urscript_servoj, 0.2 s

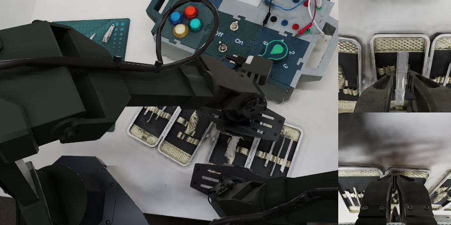R joints 88 23 44 -42 29 -41, 74 -1 16, 29 1 -96, 22 97 8, 0. L joints -60 23 32 -2 36 -39, 160 -9 35, -4 0 -100, -35 -94 1, 13. Camera -4 -1 712, 28 19 -94, 5 -98 -18
servoj([1.5294, 0.3955, 0.7650, -0.7307, 0.5076, -0.7133]) # right
rq_move(255) # right
servoj([-1.0534, 0.3979, 0.5519, -0.0337, 0.6266, -0.6790]) # left
rq_move(206) # left

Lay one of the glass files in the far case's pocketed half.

servoj([1.5252, 0.4045, 0.7662, -0.7262, 0.5059, -0.7165]) # right
servoj([-1.0615, 0.4230, 0.5434, -0.0315, 0.6286, -0.6704]) # left
rq_move(223) # left
